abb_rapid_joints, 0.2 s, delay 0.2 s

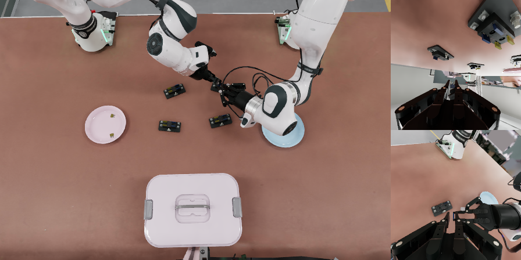R joints 21 30 41 -119 38 168 -120, 318 92 140, -12 60 -79, 69 62 37, 18. L joints -33 35 7 -112 -63 95 -32, 333 114 110, -68 -63 -38, 69 -73 -4, 16. Camera 869 28 1034, -35 -3 -94, -1 100 -2
T_ROB_R: MoveAbsJ [21.3,29.9,40.6,-118.6,37.8,167.5,-120.1], vmax, fine, tool0;
T_ROB_R: g_MoveTo 18.3;
T_ROB_L: MoveAbsJ [-32.6,35.5,7.0,-112.4,-62.8,94.8,-31.9], vmax, fine, tool0;
T_ROB_L: g_MoveTo 16.4;

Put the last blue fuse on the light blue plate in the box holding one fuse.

T_ROB_R: MoveAbsJ [22.3,32.5,39.9,-117.0,37.2,168.7,-121.1], vmax, fine, tool0;
T_ROB_R: g_MoveTo 18.4;
T_ROB_L: MoveAbsJ [-32.6,35.4,7.0,-112.4,-62.8,94.8,-31.9], vmax, fine, tool0;
T_ROB_L: g_MoveTo 0.0;
